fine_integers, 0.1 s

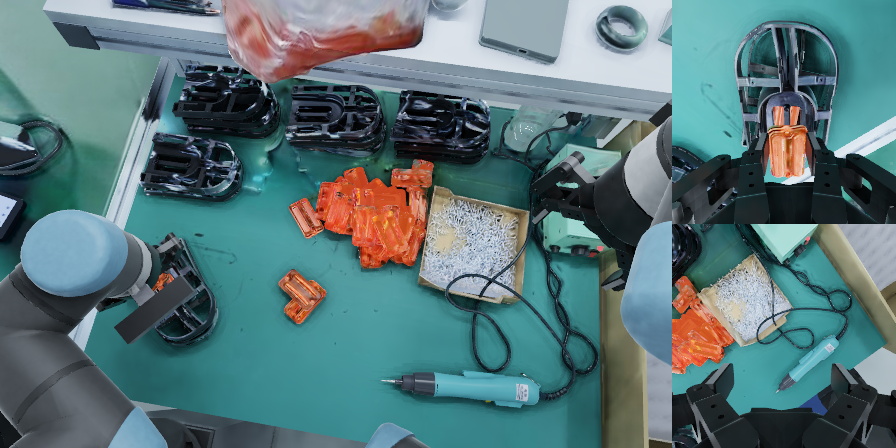R 329 -230 309, -3 0 -100, -64 -76 2, 85. L 266 282 95, 13 15 -98, -78 63 -1, 33. Camera 148 -7 787, 33 5 -94, 16 -99 0
32857,-23013,30924,29401,-10749,-383,8497,26565,28185,9545,-12697,26702,1178,3255

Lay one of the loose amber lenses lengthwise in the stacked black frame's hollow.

32858,-23013,30922,29400,-10749,-383,8499,26277,28033,8197,-12696,26703,1200,18
